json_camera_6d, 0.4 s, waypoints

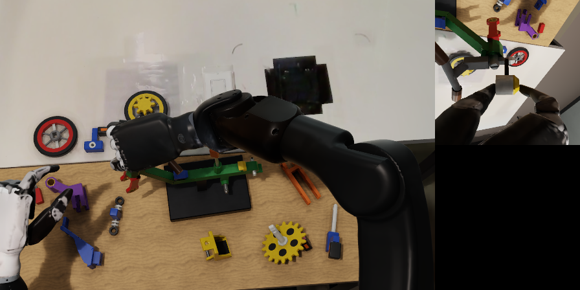R -146 20 898, -44 6 90, -86 28 -44, 25, tips 15 88 169, 14 130 189, 6 91 124, -8 97 116, -31 110 118. L -245 57 851, 68 -56 47, -28 -80 -54, 38, tips -12 92 164, -12 152 170, -3 110 116, 11 112 111, 35 114 109. Camera 1118, 0 -35 -94
{"right": {"position": [-0.146, 0.020, 0.898], "rotation": [0.273, 0.959, 0.070, -0.856, 0.276, -0.437], "gripper": 0.025, "thumb": [0.015, 0.088, 0.169], "index": [0.014, 0.130, 0.189], "middle": [0.006, 0.091, 0.124], "ring": [-0.008, 0.097, 0.116], "little": [-0.031, 0.110, 0.118]}, "left": {"position": [-0.245, 0.057, 0.851], "rotation": [-0.678, -0.229, 0.699, -0.282, -0.796, -0.535], "gripper": 0.038, "thumb": [-0.012, 0.092, 0.164], "index": [-0.012, 0.152, 0.170], "middle": [-0.003, 0.110, 0.116], "ring": [0.011, 0.112, 0.111], "little": [0.035, 0.114, 0.109]}}

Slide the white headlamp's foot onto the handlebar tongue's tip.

{"right": {"position": [-0.148, 0.020, 0.896], "rotation": [0.278, 0.958, 0.067, -0.855, 0.278, -0.438], "gripper": 0.000, "thumb": [0.015, 0.087, 0.169], "index": [0.014, 0.130, 0.189], "middle": [0.006, 0.091, 0.124], "ring": [-0.008, 0.097, 0.116], "little": [-0.031, 0.110, 0.118]}, "left": {"position": [-0.245, 0.057, 0.851], "rotation": [-0.676, -0.229, 0.700, -0.284, -0.796, -0.535], "gripper": 0.044, "thumb": [-0.012, 0.093, 0.164], "index": [-0.012, 0.151, 0.170], "middle": [-0.003, 0.110, 0.116], "ring": [0.011, 0.112, 0.111], "little": [0.035, 0.114, 0.109]}}
